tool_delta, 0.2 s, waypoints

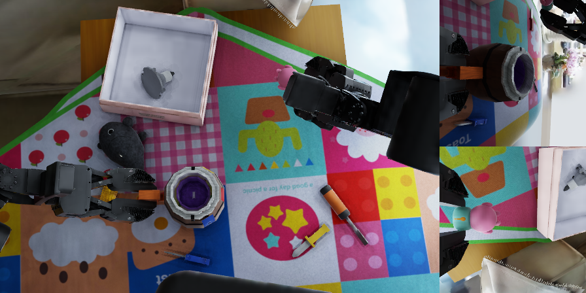R 153 1027 358, -33 80 50, 33 -40 85, 32. L -124 1049 159, 88 47 0, 1 -1 -100, 16. Camera 1115, 0 97 23, 100 0 0

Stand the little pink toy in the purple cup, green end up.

R513495484495504482468 L500500500500500500484
